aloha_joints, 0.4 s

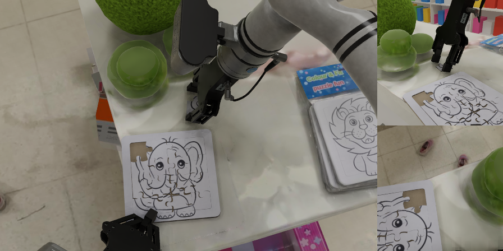R joints 83 100 -81 -19 -126 -81 123, 495 -46 16, 12 35 -93, 94 -33 0, 45. L joints 13 -108 107 116 115 45 -133, 344 66 13, 61 -65 -45, -73 -69 0, 0. Camera 125 79 839, 37 -12 -92, -30 -95 0
[0.234, -1.877, 1.868, 2.025, 2.002, 0.787, -2.317, 0.00, 1.451, 1.744, -1.422, -0.329, -2.195, -1.415, 2.153, 0.73]

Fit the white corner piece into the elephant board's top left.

[0.234, -1.877, 1.868, 2.025, 2.002, 0.787, -2.317, 0.00, 1.437, 1.747, -1.426, -0.353, -2.194, -1.415, 2.147, 0.42]
